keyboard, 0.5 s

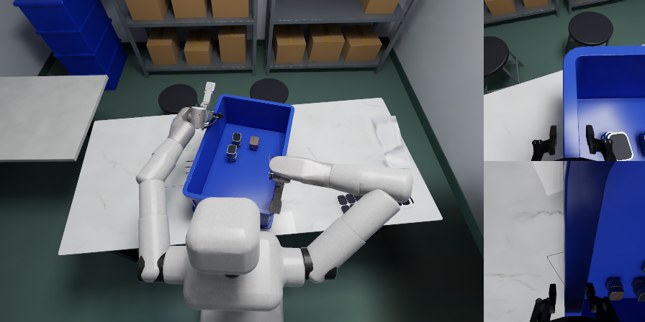R 140 981 479, 8 95 31, -97 1 22, 40. L -160 975 851, 16 70 69, 97 1 -23, 40. Camera 1193, -2 86 51, 100 2 0

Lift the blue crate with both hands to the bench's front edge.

R> d24 r25 w95 k13 j3 z25 L> a18 r25 s76 i2 l1 z25
